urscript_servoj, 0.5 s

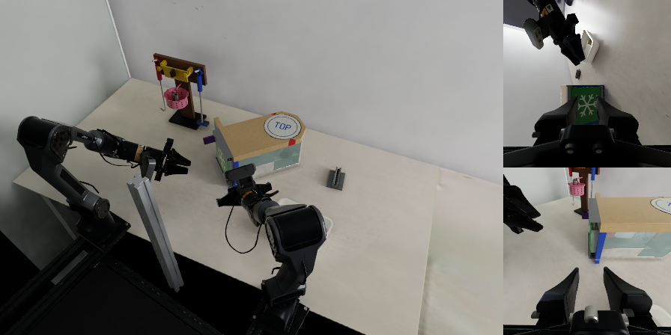R joints 42 79 -23 -11 -19 8, 249 -54 130, 57 60 -56, 72 -69 0, 40. L joints 10 82 -21 87 -60 43, 236 118 159, 37 -84 -39, -29 29 -91, 29. Camera -352 -370 993, 60 27 -75, 41 -91 0
servoj([0.7396, 1.3806, -0.4067, -0.1895, -0.3326, 0.1452]) # right
rq_move(153) # right
servoj([0.1721, 1.4286, -0.3638, 1.5223, -1.0475, 0.7575]) # left
rq_move(180) # left

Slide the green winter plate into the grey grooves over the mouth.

servoj([0.7312, 1.3798, -0.4097, -0.2087, -0.3256, 0.1620]) # right
rq_move(177) # left
